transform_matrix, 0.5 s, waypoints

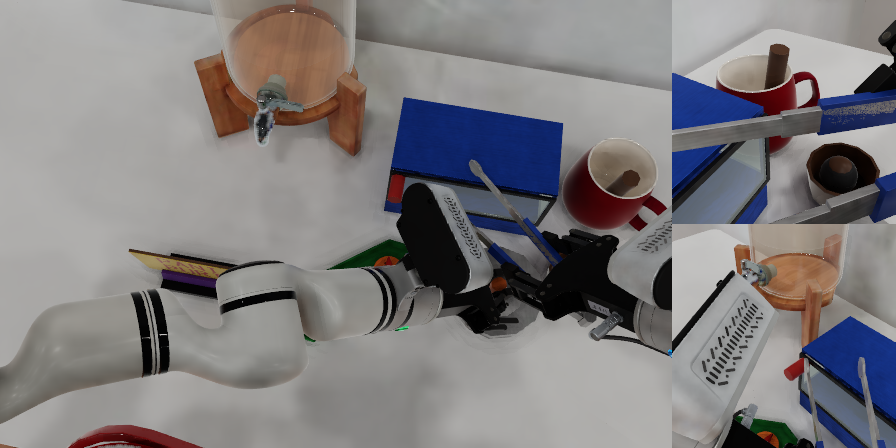R 349 -185 169, 49 49 -72, 71 -71 0, 44. L 358 -172 62, 36 -67 -65, -88 -47 0, 17. Camera 115 -27 754, 39 5 -92, 12 -99 0
right matrix: 0.505 0.708 0.493 0.349 0.507 -0.706 0.495 -0.185 0.698 0.000 -0.716 0.169; gripper: 0.044
left matrix: 0.311 -0.880 0.359 0.358 -0.570 -0.475 -0.670 -0.172 0.760 0.004 -0.650 0.062; gripper: 0.017

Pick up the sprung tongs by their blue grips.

right matrix: 0.506 0.707 0.493 0.350 0.505 -0.707 0.495 -0.185 0.699 -0.002 -0.715 0.169; gripper: 0.043
left matrix: 0.308 -0.881 0.358 0.358 -0.571 -0.472 -0.671 -0.172 0.761 0.003 -0.649 0.054; gripper: 0.002
